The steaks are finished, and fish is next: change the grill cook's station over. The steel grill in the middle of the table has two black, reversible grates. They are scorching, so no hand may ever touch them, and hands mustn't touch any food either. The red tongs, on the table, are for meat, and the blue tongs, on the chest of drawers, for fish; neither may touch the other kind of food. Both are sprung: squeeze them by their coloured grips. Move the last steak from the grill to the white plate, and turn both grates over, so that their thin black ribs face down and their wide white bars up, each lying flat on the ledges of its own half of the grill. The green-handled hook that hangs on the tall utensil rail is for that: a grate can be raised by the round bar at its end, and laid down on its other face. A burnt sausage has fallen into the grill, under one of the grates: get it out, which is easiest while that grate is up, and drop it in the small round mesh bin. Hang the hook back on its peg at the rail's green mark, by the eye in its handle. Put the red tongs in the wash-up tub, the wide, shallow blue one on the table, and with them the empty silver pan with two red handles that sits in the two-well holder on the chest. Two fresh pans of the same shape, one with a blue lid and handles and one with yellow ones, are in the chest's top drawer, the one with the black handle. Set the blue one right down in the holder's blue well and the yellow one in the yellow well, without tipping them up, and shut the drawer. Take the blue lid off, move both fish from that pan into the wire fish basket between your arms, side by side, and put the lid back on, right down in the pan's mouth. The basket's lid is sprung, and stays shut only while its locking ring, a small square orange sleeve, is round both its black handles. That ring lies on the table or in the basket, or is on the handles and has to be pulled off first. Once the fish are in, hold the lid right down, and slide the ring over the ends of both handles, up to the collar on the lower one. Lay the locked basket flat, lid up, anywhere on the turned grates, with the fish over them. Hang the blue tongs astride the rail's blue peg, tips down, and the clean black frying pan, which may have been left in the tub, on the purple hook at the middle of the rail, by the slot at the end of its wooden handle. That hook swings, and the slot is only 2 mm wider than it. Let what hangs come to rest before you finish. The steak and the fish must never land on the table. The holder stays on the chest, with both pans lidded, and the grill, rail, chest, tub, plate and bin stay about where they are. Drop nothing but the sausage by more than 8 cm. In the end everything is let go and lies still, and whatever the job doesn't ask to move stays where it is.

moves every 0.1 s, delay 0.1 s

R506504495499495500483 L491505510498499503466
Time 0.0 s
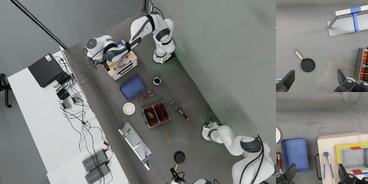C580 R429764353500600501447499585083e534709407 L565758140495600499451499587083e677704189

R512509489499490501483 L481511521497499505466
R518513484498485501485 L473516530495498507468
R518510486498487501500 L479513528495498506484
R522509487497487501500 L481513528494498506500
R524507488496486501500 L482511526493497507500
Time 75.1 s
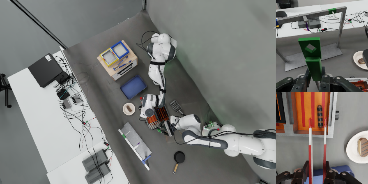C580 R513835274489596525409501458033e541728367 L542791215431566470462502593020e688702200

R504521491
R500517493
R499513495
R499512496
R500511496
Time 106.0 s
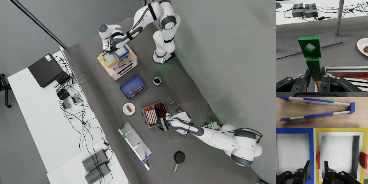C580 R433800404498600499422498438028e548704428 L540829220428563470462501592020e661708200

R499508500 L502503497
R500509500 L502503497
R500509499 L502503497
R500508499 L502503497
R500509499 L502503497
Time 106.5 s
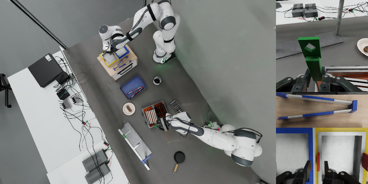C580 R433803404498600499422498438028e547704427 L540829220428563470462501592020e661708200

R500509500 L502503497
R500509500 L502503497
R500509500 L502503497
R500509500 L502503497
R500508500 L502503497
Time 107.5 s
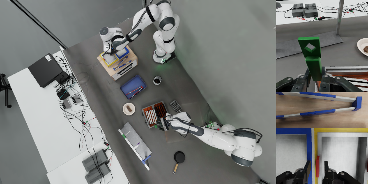C580 R433807404498600499422498438028e546704426 L540829220428563470462501592020e661708200

L502503497
L502503497
L502503497
L502503497
L502503497
L502503497
L502503497
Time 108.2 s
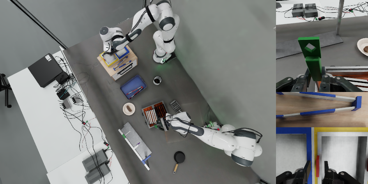C580 R433807404498600498422497438028e546704426 L540829220428563470462501592020e661708200

L502503497
R500499499500500500471 L500504498499500498490
R500499500500500500471 L498505499500500496490
R500499500500500500473 L496506500501500494490
R500499500500500500491 L494507501501500492490
R500499500500500500493 L491507500502499490490
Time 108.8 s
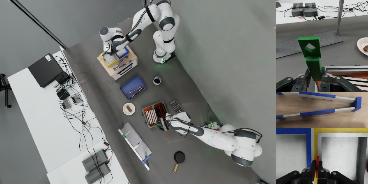C580 R433807404498600498422497437006e546704426 L540830220430564470462501592020e661708200

R500499500500500500493 L488507500502500489490
R500499500500500500493 L485508499503500489490
L484509498503500489490
R500491500 L482510498503500489490
R500484500 L481511499503500489490
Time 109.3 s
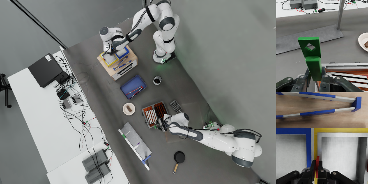C580 R433807404498600498422497437006e546704426 L539829220437573472461501592020e660709199

R500470500 L481511500503501489490
R500457500 L481511501503501490490
R507452492500504501493 L482510504502501492490
R514451484500508501493 L483510507501501495490
R524462474500513502493 L484509509500501496490
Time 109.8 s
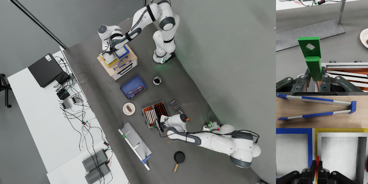C580 R433799403500600498421498439007e547704427 L537830219443578475461502592020e658709198

R531472466501515502493 L485508511500501497490
R536481465502517502493 L485507512
R530488478502513502493 L486507512
R531492481503514502493 L485507514
R532492482503515502493 L485506516
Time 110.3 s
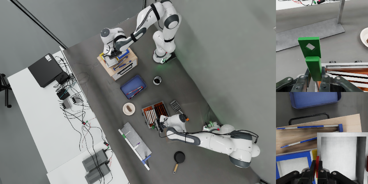C580 R442795388500600496411498454007e552704429 L536831219444579474462503592020e657710198

R535491477503517503493 L485506517
R529490483503513503493 L485506517
R530490482503513503493 L486506517
R530490481503515504493 L486506516
R533491477503517504493 L486506516
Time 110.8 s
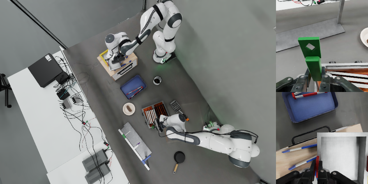C580 R452795377501600497405500470007e556703430 L536831219444579474462504592020e656711198

R527491483503514504493 L486506516
R528490482502514504493 L487505515
R528491480502515504493 L489503512
R531491475502517504493 L492501506
R526491481501514504493 L496499502
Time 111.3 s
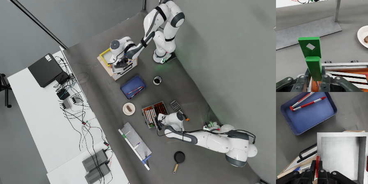C580 R461795367500600500401500487007e559703430 L533833223445580475463503593020e653712198

R527491479500514504493 L498497500
R528491477500516503493 L499496499
R532491472499518503493 L499496499
R527491478499514503493 L499496499
R528492477499515503493 L499496499
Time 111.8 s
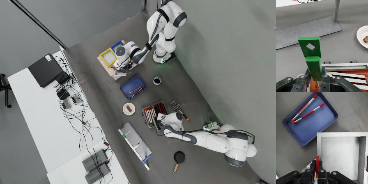C580 R471795356500600501400500504007e561703430 L532833223446580475462503593020e652712198

R529492475499516503493 L500496499
R532492471499519503493 L500497499
R526492478500514503493 L501498499
R526492477500515503493 L501498499
R526493476499516503493 L501498500
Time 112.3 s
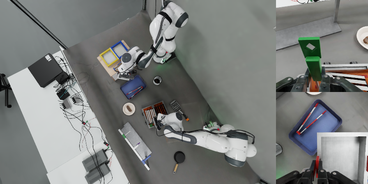C580 R481795345500600502402499521007e562703428 L532833223445580475462503593020e652712198

R529493471499518503493 L501498500
R523494478500514503493 L501498499
R523500477500516502493 L501498499
R523506475500518502493 L501498499
R520508476500517502493 L501498499
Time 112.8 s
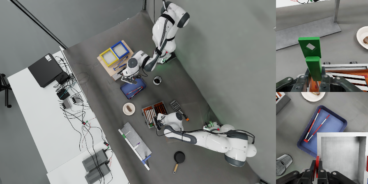C580 R490795335499600501408499539007e563703426 L532833223445580475462503593020e653712199

R516521479501517502493 L501498499
R512531483501517502493 L501498499
R508533488501516502493 L501498499
R505538493501514502493 L501498499
R502540497501514502493 L501498499
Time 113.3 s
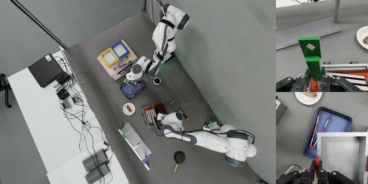C580 R496806328499600502416498555007e561703422 L532833223446580475462503593020e653712199

R501543499501514502493 L501498499
R500532501501511502493 L501498499
R499533501501510503493 L501498499
R498534500501511503493 L501498499
R498539501501512504493 L501498499
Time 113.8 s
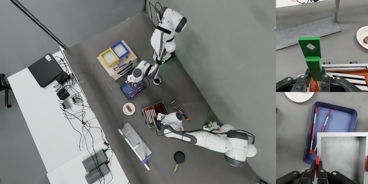C580 R497821327500600502424498565007e557703416 L532833224445580475462503593020e653712199

R497531502502509504493 L501499499
R496533503502509504493
R495535502503510504493
R494540502503511505493
R494532503503508505493
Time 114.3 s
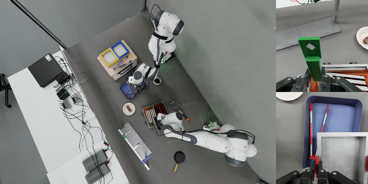C580 R498836326500600503433498575007e551704410 L532832224445580475462503593020e653712199

R494532503502507504493
R494530503502506504493
R494521503502504504493
R495519503502502504493
R495517503501501504493
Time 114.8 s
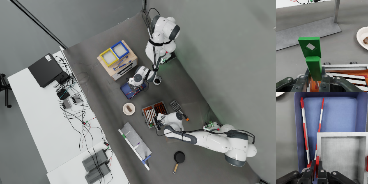C580 R498848326500600504439497579006e545707403 L532832223445580475462503593020e653712199

R495515503501500504493
R495514504501500504493
R495512504501500504493
R495507504501500504493
R495506504501500503494
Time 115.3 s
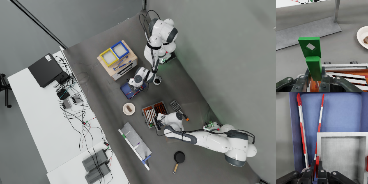C580 R498854326500600504439497579006e542708399 L532833223446580475462503593020e653712199

R495505504501500503494
R495505504501500503493
R495506504501500504494
R495506504501500504494
R495504504501500504494
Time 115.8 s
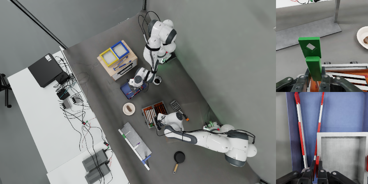C580 R498857326499600504439497579006e540709397 L532832223445580475462503593020e653712199

R496501504501500503494
R496498504501500503494
R495497503501500503494
R495497503501500503494
R495497503501500503494
R495497503501500503494
R495497503501500503494
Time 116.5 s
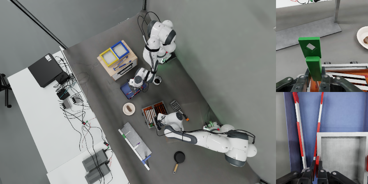C580 R498858326499600504439496579006e540710397 L532832223445580475462503593020e653712199

R496497503501500503494
R498497502
R500497501
R501497500
R501497500
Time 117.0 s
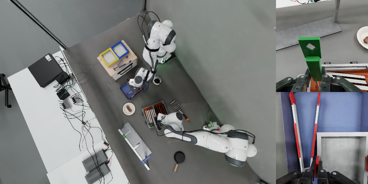C580 R497858327497600505440494580006e539710397 L532832223445580475462503593020e653712199

R501497500
R501497500
R501497501
R500497501
R500497501
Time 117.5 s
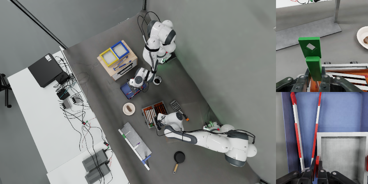C580 R497858327497600505440494579006e539710397 L532832223445580475462503593020e653712199

R500497501
R500497501
R500497501
R500497501
R500497501
R501498502
R501499502
R502500503
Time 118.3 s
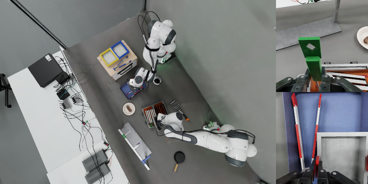C580 R496857326496600505440494579006e540710397 L532832223445580475462503592020e653712199

R502501503
R502501503
R502501503500499500523 L499497500
R502501503500499500523 L498494500
R502501503500500500522 L497492499
R502502503501500499509 L497489499
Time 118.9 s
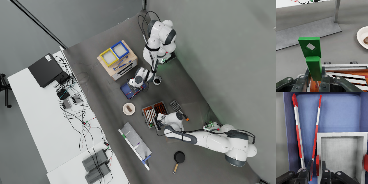C580 R496857326496600504439494579029e540710397 L532832223445580475462503592020e653712199

R503503504 L496488499
R504504504 L496487499
R504504504 L497487499
R504504504 L498487499500500500490
R504495504 L500487500499500501490
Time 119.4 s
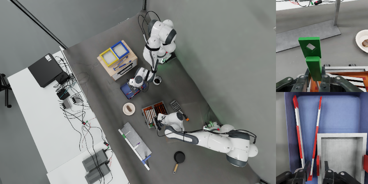C580 R496856326496600504439494579029e541709398 L531829223444579475462502592020e655711199

R504485504 L502486500498500502490
R503471504 L504483501498500503490
R503459502 L505481500497500505490
R503466501 L505483500497500504490
R505463499498499498500 L505485499497500504490
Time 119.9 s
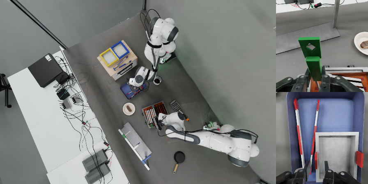C580 R495847327494600506440491579029e545707403 L532826224442577475462502592020e657710199

R507462497498498497500 L504485499497500504490
R508465497498498496500 L504486498497500504490
R511470492495493497540 L505485498496500505490
R513477486492488497540 L505484498496499505490
R516489481489483498540 L504486498497499504490
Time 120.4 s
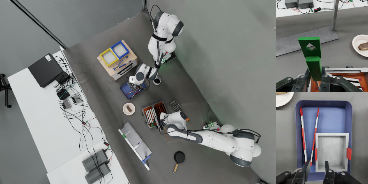C580 R495834326491600502436493576044e552704410 L533823225439575474462501593020e660709200

R519499479486480498530 L503488498497499503490
R520506477485478499517 L502491497497499502490
R520509478484478500500 L501493497497499502490
R518508478484478501500 L500494497497499502490
R516506479484478501500 L500493497497499502490
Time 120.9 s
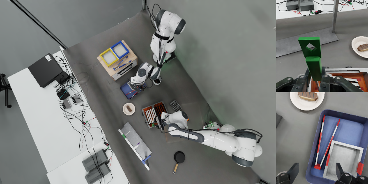C580 R500834318492598483418503557075e555704413 L534821225438574474462501593020e661708200

R515505480485478502500 L500493497497499501490
R514505480485478502500 L500493497
R513506479485478503500 L500493496
R512507479485478503500 L499493496
R511509478486478504500 L499493496
